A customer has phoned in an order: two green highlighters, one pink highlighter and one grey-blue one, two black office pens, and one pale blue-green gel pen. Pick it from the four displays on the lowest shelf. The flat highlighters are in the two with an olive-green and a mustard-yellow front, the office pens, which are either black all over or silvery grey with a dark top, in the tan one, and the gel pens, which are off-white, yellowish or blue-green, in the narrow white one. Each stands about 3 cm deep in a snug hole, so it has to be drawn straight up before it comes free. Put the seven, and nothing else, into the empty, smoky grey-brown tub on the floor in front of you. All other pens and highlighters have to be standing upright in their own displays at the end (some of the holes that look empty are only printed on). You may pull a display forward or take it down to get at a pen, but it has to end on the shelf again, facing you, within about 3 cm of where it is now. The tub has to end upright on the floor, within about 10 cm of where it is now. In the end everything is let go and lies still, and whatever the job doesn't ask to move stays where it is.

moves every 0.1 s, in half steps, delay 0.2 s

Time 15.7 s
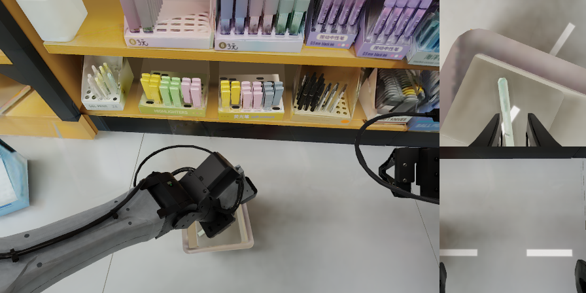C558 R578597298501587549600501496098 L504648300538590523552500414022

L459428545518468475500
L456446553520464475500
L454454557524460474500
L458450563528460474500
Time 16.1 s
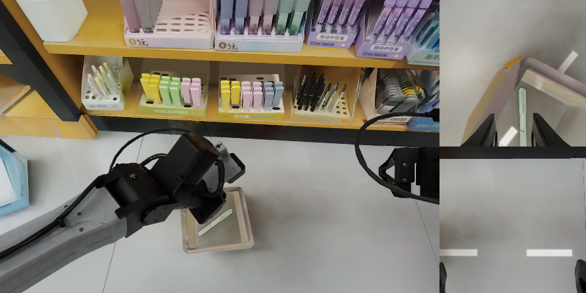C558 R578597298501587549600501496098 L499635306545582535562500422027

L461444567532460474500
L461438571536458473500
L459436571538458473500
L457436571538458475500
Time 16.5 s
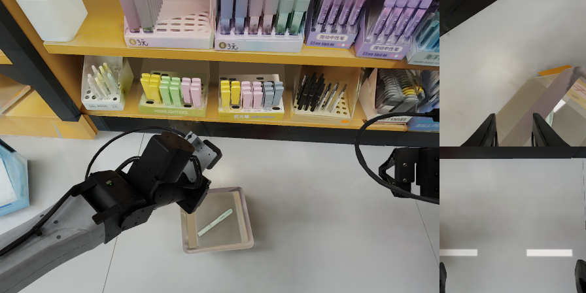C558 R578597298501587549600501496098 L491634313542575551577500436027

L455432573540456477500
L453430573543456479500
L453430571545456479500
L449428570545456481500
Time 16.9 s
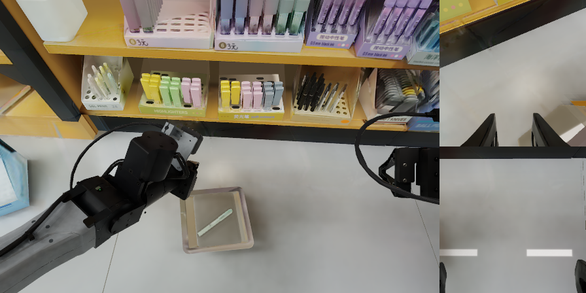C558 R578597298501587549600501496098 L484631323535564568588501453027

L447426570545456483500
L451428574545458485500
L455438575541462487500
L470458582535470491500
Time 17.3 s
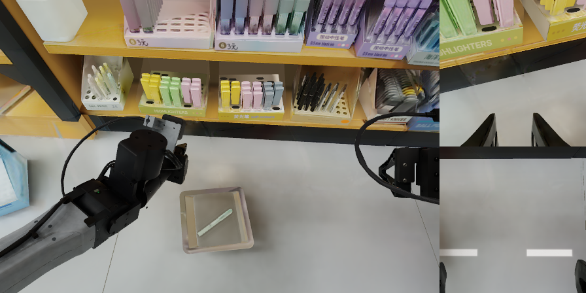C558 R578597298501587549600501496098 L476626332523550584596502473027

L480468588530478494500
L494464581526486494500
L503448574524494492500
L510434561524498492500
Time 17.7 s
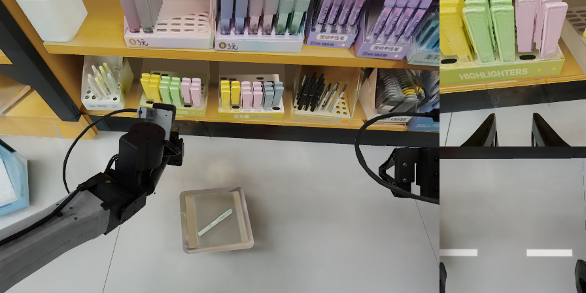C558 R578597298501587549600501496098 L471627344511541591599503487028

L512436553522500494500
L513450535516502497500
L512460521512502497500
L511462513512504497500
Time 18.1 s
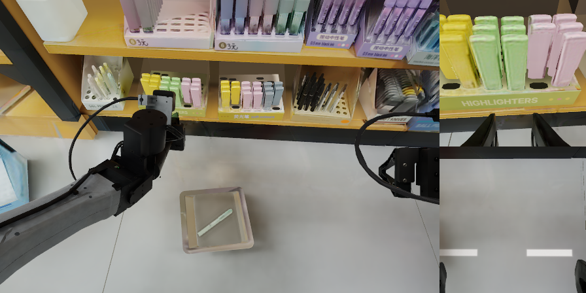C558 R578597298501587549600501496098 L470625351508536593600501490028

L511462513512504497500
L511462513512504497500
L511464511510502497500
L509468509510502497500
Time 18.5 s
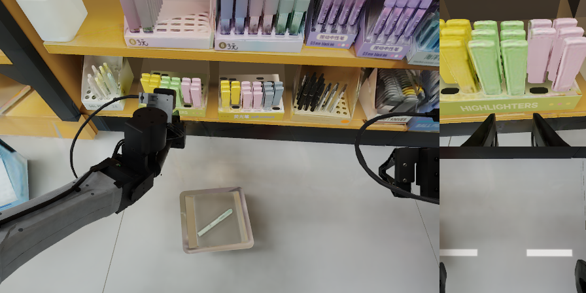C558 R578597298501587549600501496098 L471624353508535593600501490028

L506478506506502498500
L504492502
hold
hold
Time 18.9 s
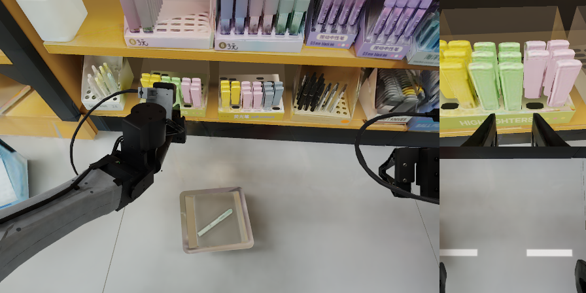C558 R578597298501587549600501496098 L472620354509531595599501490028

hold
L501498508
L501498518
L500500528
L496506532
L496510528496502502500
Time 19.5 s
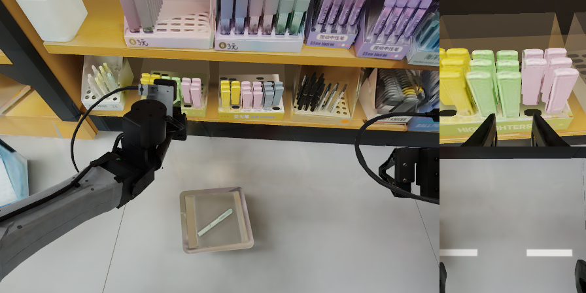C558 R578597298501587549600501496098 L472619356510530595599500490028

L498508524
L501508520
L503510516
L501514514
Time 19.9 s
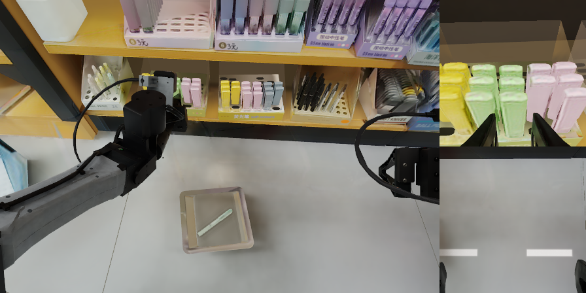C558 R578597298501587549600501496098 L472618361510529595599500489028

L499518512
L497518512494500502500
L497516512494500502500
L497516508494500502500
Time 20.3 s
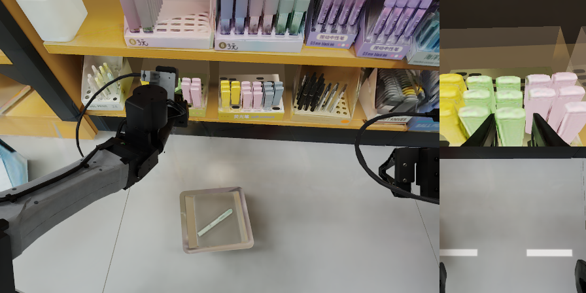C558 R578597298501587549600501496098 L473618363511529595599500489028

L496514502
L496516498494500504500
L498516498494500504500
L496516498494500502500
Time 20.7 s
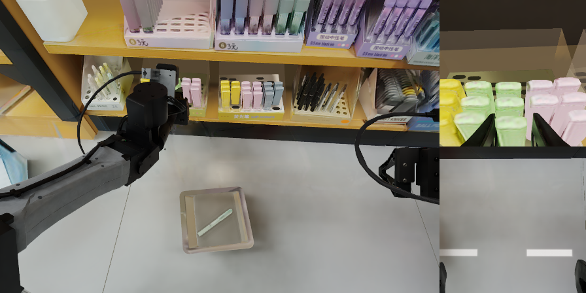C558 R578597298501587549600501496098 L473618365511529595599500489028

L496516498494498502500
L496516498
L498512498
L498508500
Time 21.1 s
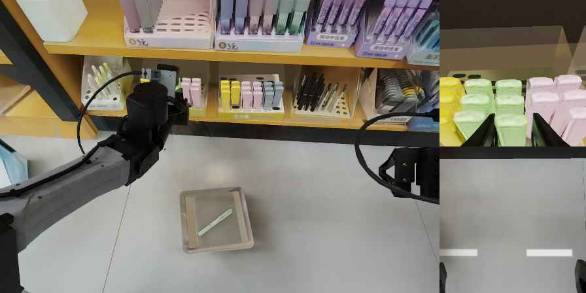C558 R578597298501587549600501496098 L473619365511530595599500488028

L498504500
hold
hold
hold
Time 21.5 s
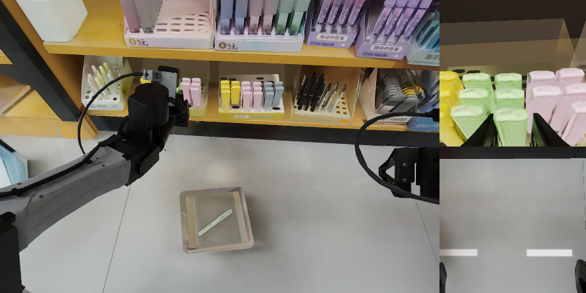C558 R578597298501587549600501496098 L473620365511531594599501488028

hold
L498500500500500500487
L496498500500500500487
L496498500502500500491
L498498500500500500493
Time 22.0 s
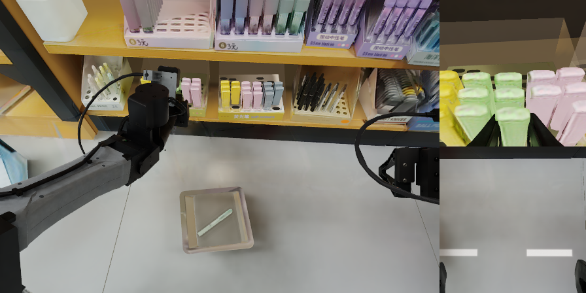C558 R578597298501587549600501496098 L473620365511531594599501488021

L498500500500500500493
L498498500500500500493
hold
L498488500496500500490
L498476500490500501490
L498456500492500501504
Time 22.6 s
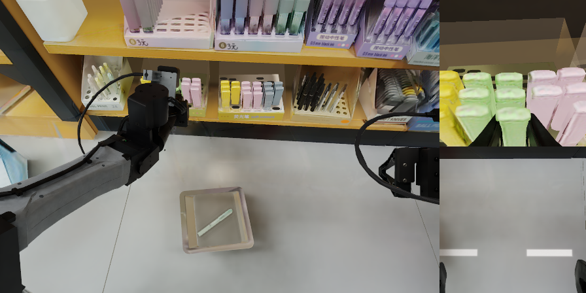C558 R578597298501587549600501496098 L473620365511532594599501488020

L498440498
L498440494502500498490
L497438492506500498490
L497446490510500497490
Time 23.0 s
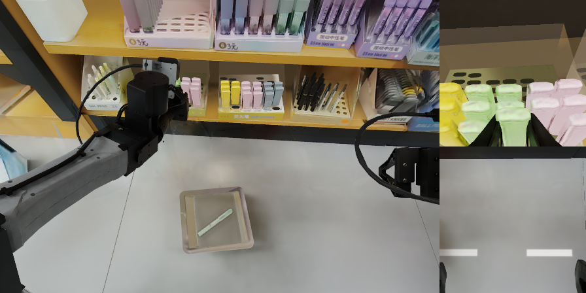C558 R578597298501587549600501496098 L473617366510536593599502488021

L497450490514500497490
L499454492512500497490
L499458492512500497490
L499458492510500497490
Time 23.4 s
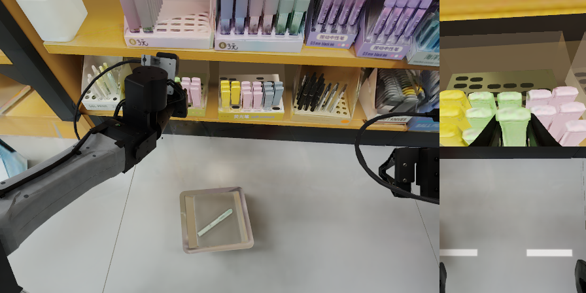C558 R578597298501587549600501496098 L473614366511536593599501488020

L499456492510500497490
L499462492510500497490
L500470494508500497504
L500474496508500499500
